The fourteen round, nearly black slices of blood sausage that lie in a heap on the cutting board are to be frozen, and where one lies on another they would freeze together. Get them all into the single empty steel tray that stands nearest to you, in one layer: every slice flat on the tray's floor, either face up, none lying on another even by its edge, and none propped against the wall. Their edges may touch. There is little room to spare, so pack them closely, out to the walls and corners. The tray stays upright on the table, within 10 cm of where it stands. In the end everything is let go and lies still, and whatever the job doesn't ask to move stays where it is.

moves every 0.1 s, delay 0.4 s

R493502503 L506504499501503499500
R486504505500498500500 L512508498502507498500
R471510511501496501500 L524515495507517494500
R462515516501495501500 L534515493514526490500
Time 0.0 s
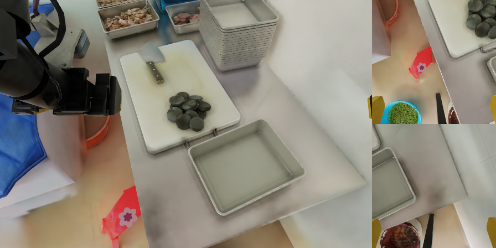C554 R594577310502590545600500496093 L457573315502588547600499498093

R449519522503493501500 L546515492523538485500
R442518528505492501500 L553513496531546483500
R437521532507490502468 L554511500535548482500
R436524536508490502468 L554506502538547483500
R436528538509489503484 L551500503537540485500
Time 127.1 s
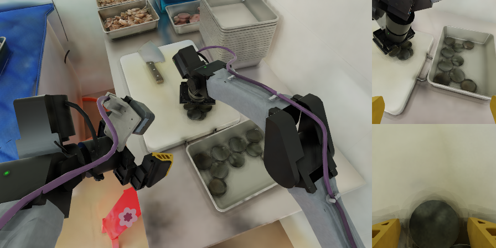C554 R511642380502583556600500497057 L487593309568548556564497423093

hold
hold
R500501499499500499481
R500501499499500499481
R499492500501501500490
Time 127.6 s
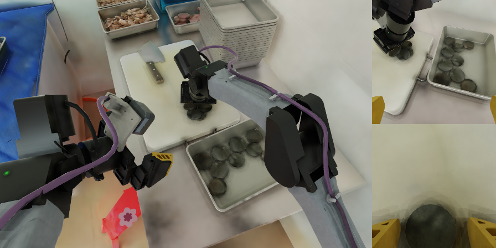C554 R512642381502582557600500497057 L487593309568548556564497423093

R498483501502500501495
R498462501505500503495
R498440502508500505495
R504420484508495505505
R510399467508489505500
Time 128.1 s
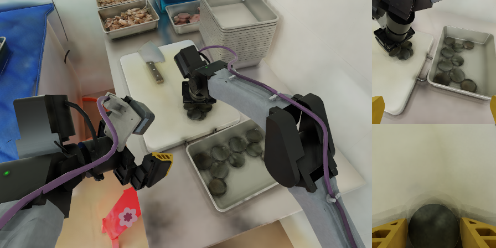C554 R512642381502582557600499497044 L487593309568548556564497423093

R516395446507484505500
R516399439507480506500
R520427431504478504500
R521453426501477503500
R523477422500477502500
R523485421501477503500
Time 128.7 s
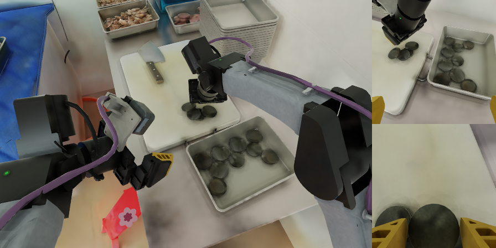C554 R519624365497583556600498508043 L487593309568548556564497423093

R521491426504478505500
R517495431506479507500
R510502447510483509500
R504507460512486510500
R497505479514490511500
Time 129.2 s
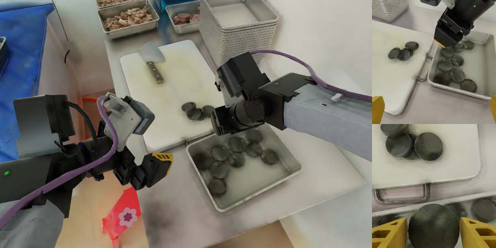C554 R532622332487588546594496534043 L487593309568548556564497423093

R493500491516494512500
R488490501516496512500
R487484504515496512500
R486477507513497511500
R486475507511497510500
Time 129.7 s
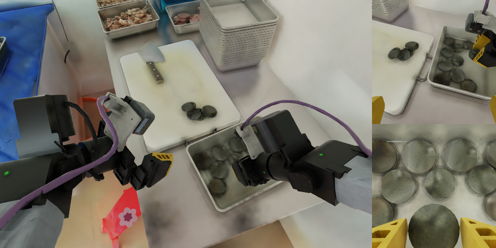C554 R541635312479586547589497545043 L487593309568548556564497423093

R487475506509497508500
R489477503507497507500
R490479502506497507500
R490479502506497507500
R491482501505497506500
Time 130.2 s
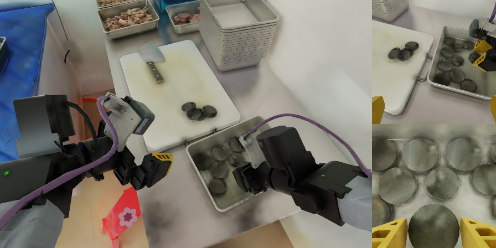C554 R540636313475581553589497546043 L487593309568548556564497423093

R493488501504498504500
R496495500
hold
hold
hold
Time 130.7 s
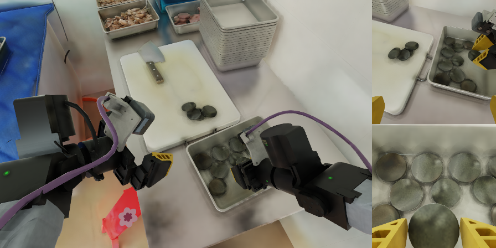C554 R538631314470577556588500548043 L487593309568548556564497423093

hold
R500508499496500497500
R499514498492500495500
R498523497488500493500
R498531497484500491500
R499530499486500491500
R499526499488501493500
R500522499491501495500
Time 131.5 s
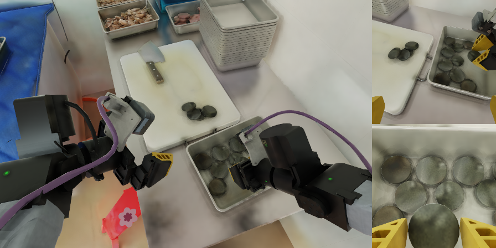C554 R537633313470579554587500549043 L487593309568548556564497423093

R500519500492501496500
R500515501494501496500
R499511502495501497500
R498506504497501498500
R498503504497501499500
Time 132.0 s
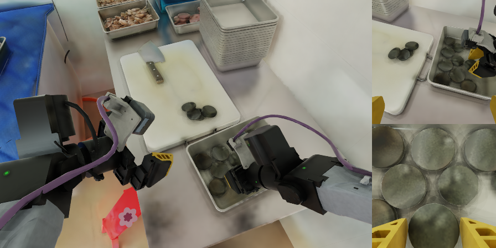C554 R537643312476587544587499550043 L487593309568548556564497423093

R498502504
R498502505
R498502504
R499503503
R502503499
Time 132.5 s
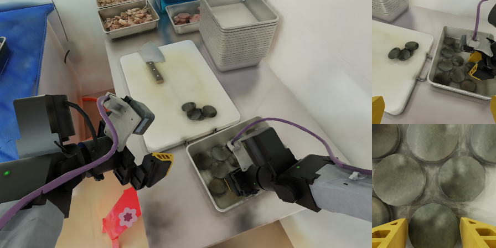C554 R537645312477588541587499550043 L487593309568548556564497423093

R503503497
R503503497
R502502498
R501501499
hold
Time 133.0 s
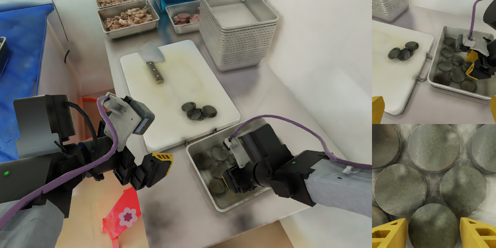C554 R536645313477588541587499550043 L487593309568548556564497423093

hold
hold
R499498503502501500500
R499497506503501501500
R499496508504501501500
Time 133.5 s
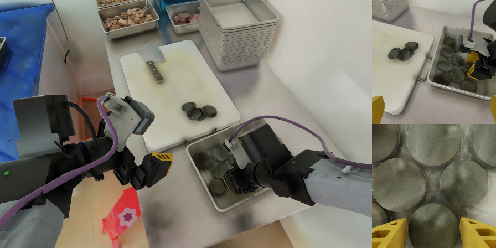C554 R536646312478589539587499550043 L487593309568548556564497423093

R498495509505501501500
R497495509505501501500
R497495509505501501500
R497495509505501501514
R497495509505501501511
R497489509506501502507
R497483510508501503500
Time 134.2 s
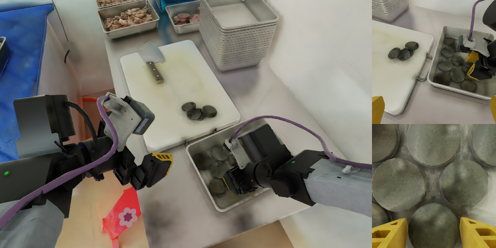C554 R536646312478589539587500549043 L487593309568548556564497423093

R497469510511501505500
R497455510514501507500
R491441522514497507507
R487437531511494505507
R482445541504489501500
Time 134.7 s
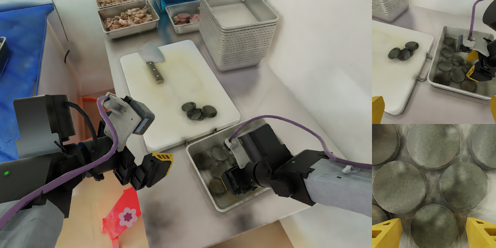C554 R536645313477589541587500549055 L487593309568548556564497423093

R481459543498484497500
R482482540491480493500
R484497535488478492500
R487504531487477493500
R489506530487477495500
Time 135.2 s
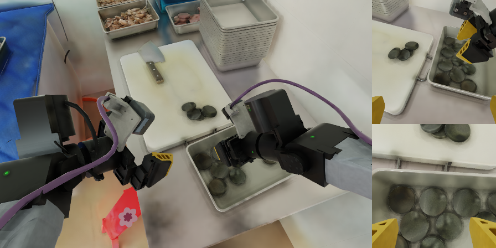C554 R528619330467578553585499553061 L487593309568548556564497423093

R492510528488477497500
R494514526488477498500
R498520518487478499500
R500522513488480500500
R501525504488483501500
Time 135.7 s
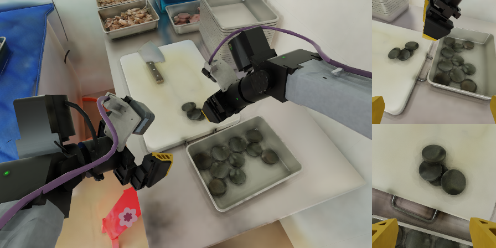C554 R520616354461585537570502571061 L487593309568548556564497423093

R502525499488485501500
R501524493489488501500
R501523489490491500500
R501518486492494500500
R500511488494495500500
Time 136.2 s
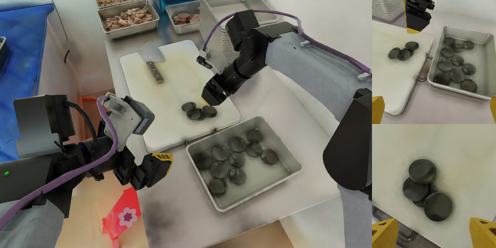C554 R520622364456587523558508581061 L487593309568548556564497423093

R500507490496496501500
R500507491496496501500
R500507491496497501500
R500507491496497501500
R501507492496497500500
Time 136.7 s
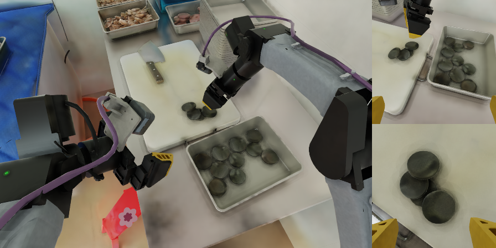C554 R520626363456588517554512583061 L487593309568548556564497423093

R502508493496498500500
R502507495497499499500
R502507497
R501506498
R501505499
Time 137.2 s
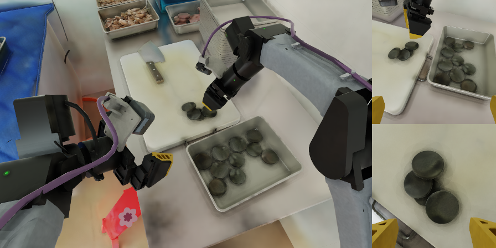C554 R520626362454588514552514584061 L487593309568548556564497423093

R501504500
hold
hold
hold
hold
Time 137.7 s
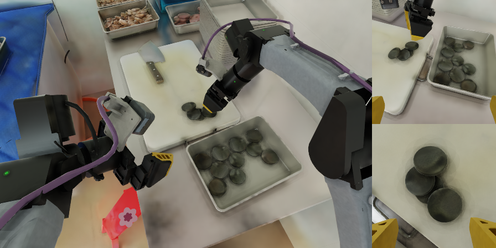C554 R520627361454588512551515584061 L487593309568548556564497423093

R498505503
R496511505501500500500
R495519508
R493524511502500499500
R493524511502499499500
R493521510
R495515509502500499500
R496511508
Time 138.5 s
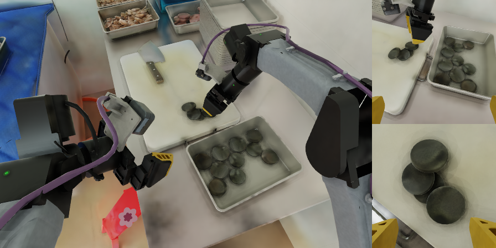C554 R520633361455589510552517584061 L487593309568548556564497423093

R496507508
R496505508503500500500
R496503508503500500500
R496502508503500500500
R496502507503500500500
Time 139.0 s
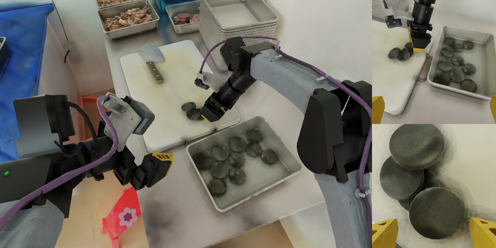C554 R520641361457590507552519583061 L487593309568548556564497423093

R496502507503500500500
R495502507503500500500
R496502507503500500500
R496502508503500500500
R497502507
R498502504
R499502502
R499502501
hold
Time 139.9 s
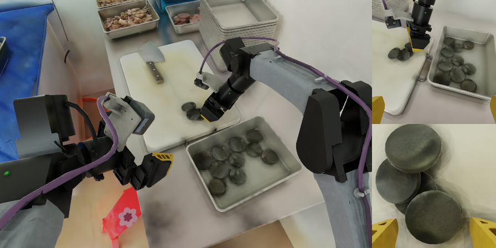C554 R519641363456589508552518584061 L487593309568548556564497423093

hold
hold
hold
R500501499500500499481
R500502499500500499482
